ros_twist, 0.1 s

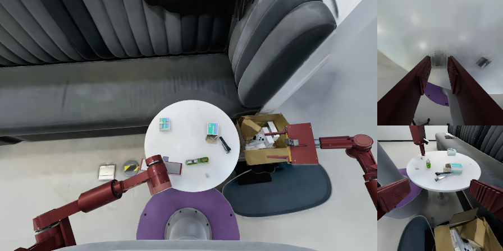R 404 -353 127, 7 88 -47, 100 -8 1, 92. L 304 106 19, -1 0 -100, -11 -99 0, 24. Base. Head 0 69. Camera 225 0 824, 36 0 -93, 0 -100 0

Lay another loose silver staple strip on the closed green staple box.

right_twist: {linear: {x: 0.000, y: 0.000, z: 0.000}, angular: {x: 0.00, y: 0.00, z: 0.00}}
right_gripper: {position: 0.092}
left_twist: {linear: {x: 0.001, y: 0.000, z: -0.019}, angular: {x: 0.00, y: 0.00, z: 0.00}}
left_gripper: {position: 0.023}
cmd_vel: {linear: {x: 0.000, y: 0.000}, angular: {z: 0.00}}
head: {pan: 0.00, tilt: 0.00}
